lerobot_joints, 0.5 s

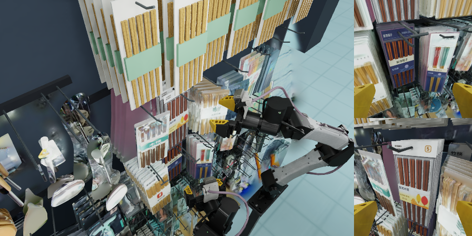R joints 51 50 75 -28 26 1, 224 -65 1277, 90 43 -4, 43 -90 0, 94. L joints -83 32 17 -5 -57 -17, 164 45 1005, 90 -40 -18, -41 -91 1, 94. Camera -123 422 1876, 51 -45 -73, -66 -75 0
{"right_j1.pos": 51.1, "right_j2.pos": 49.5, "right_j3.pos": 75.0, "right_j4.pos": -27.9, "right_j5.pos": 26.3, "right_j6.pos": 0.9, "right_grip.pos": 100, "left_j1.pos": -83.3, "left_j2.pos": 31.9, "left_j3.pos": 17.0, "left_j4.pos": -5.0, "left_j5.pos": -56.8, "left_j6.pos": -17.4, "left_grip.pos": 100}

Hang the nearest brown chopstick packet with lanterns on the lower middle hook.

{"right_j1.pos": 51.1, "right_j2.pos": 49.5, "right_j3.pos": 75.0, "right_j4.pos": -27.8, "right_j5.pos": 26.5, "right_j6.pos": 0.9, "right_grip.pos": 100, "left_j1.pos": -83.8, "left_j2.pos": 32.0, "left_j3.pos": 16.4, "left_j4.pos": -4.6, "left_j5.pos": -57.8, "left_j6.pos": -17.5, "left_grip.pos": 100}
